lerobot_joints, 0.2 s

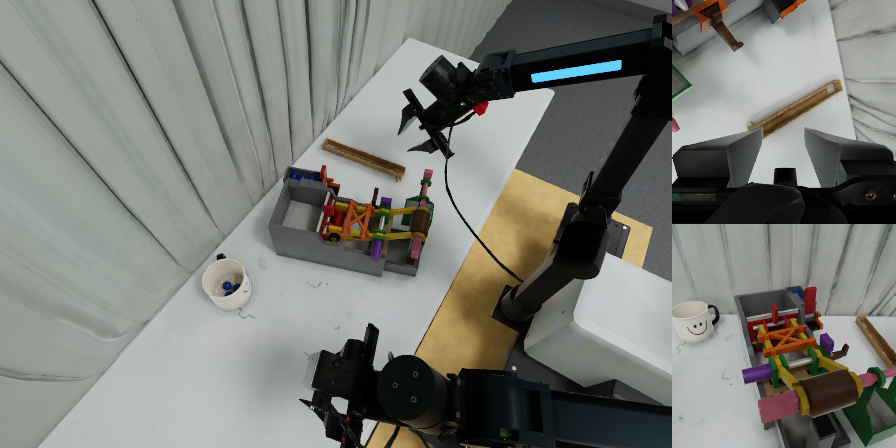R joints 6 97 69 -29 -2 112, 425 -191 189, 50 13 -86, 85 -27 46, 41. L joints 23 44 36 -22 4 2, 276 367 294, 81 30 -51, -34 94 1, 44. Camera 192 420 874, 30 -42 -86, -83 -56 -1
{"right_j1.pos": 5.6, "right_j2.pos": 96.8, "right_j3.pos": 68.9, "right_j4.pos": -29.4, "right_j5.pos": -1.9, "right_j6.pos": 111.9, "right_grip.pos": 49, "left_j1.pos": 23.1, "left_j2.pos": 43.7, "left_j3.pos": 36.5, "left_j4.pos": -22.0, "left_j5.pos": 4.0, "left_j6.pos": 1.9, "left_grip.pos": 53}

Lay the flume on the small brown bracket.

{"right_j1.pos": 4.0, "right_j2.pos": 103.7, "right_j3.pos": 76.9, "right_j4.pos": -36.3, "right_j5.pos": -1.4, "right_j6.pos": 132.0, "right_grip.pos": 55, "left_j1.pos": 24.5, "left_j2.pos": 41.6, "left_j3.pos": 33.9, "left_j4.pos": -22.3, "left_j5.pos": 0.9, "left_j6.pos": 0.1, "left_grip.pos": 54}
